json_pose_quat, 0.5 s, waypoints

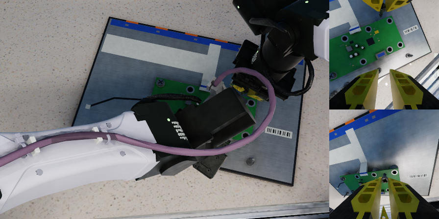R 265 -154 75, 7 12 -99, -51 -85 -14, 13. L 172 -71 66, 26 -36 -89, -67 -74 10, 22. Camera -19 31 711, 37 -5 -93, -8 -100 2
{"right": {"position": [0.265, -0.154, 0.075], "rotation": [0.069, -0.961, 0.268, -0.017], "gripper": 0.013}, "left": {"position": [0.172, -0.071, 0.066], "rotation": [0.126, 0.912, -0.340, 0.192], "gripper": 0.022}}

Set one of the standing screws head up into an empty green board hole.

{"right": {"position": [0.257, -0.163, 0.082], "rotation": [0.036, -0.961, 0.275, -0.012], "gripper": 0.000}, "left": {"position": [0.172, -0.063, 0.055], "rotation": [0.084, 0.913, -0.357, 0.180]}}
